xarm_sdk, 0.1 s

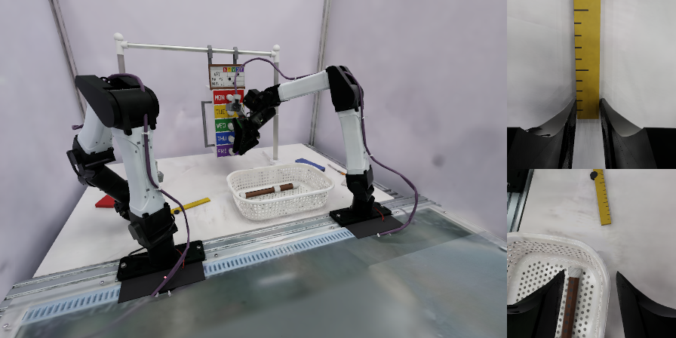R 280 29 177, -23 84 -50, 97 16 -18, 51. L 192 369 18, 17 -54 -82, -95 -31 1, 21. Camera -499 243 456, 86 -30 -40, -33 -94 0
right.set_servo_cartesian([279.9, 29.2, 177.4, -160.5, -58.2, 82.8])
right.set_gripper_position(483)
left.set_servo_cartesian([191.5, 369.2, 17.8, 179.6, -34.7, -71.8])
left.set_gripper_position(203)

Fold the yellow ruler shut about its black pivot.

right.set_servo_cartesian([279.7, 29.0, 177.3, -160.4, -58.2, 82.8])
right.set_gripper_position(493)
left.set_servo_cartesian([192.4, 369.1, 32.6, 179.6, -34.7, -72.3])
left.set_gripper_position(0)
